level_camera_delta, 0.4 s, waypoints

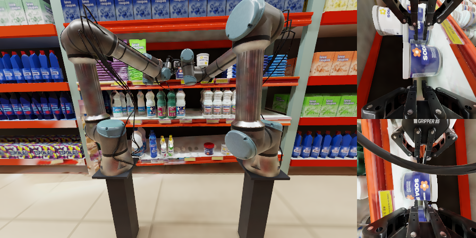R 65 -109 1102, 4 19 98, 11 -98 19, 16. L -47 -114 1163, 54 21 81, -11 98 -18, 15. Camera 277, -1 25 97, 100 2 0

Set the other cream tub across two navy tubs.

R514497457492488504499 L510497441492485504501
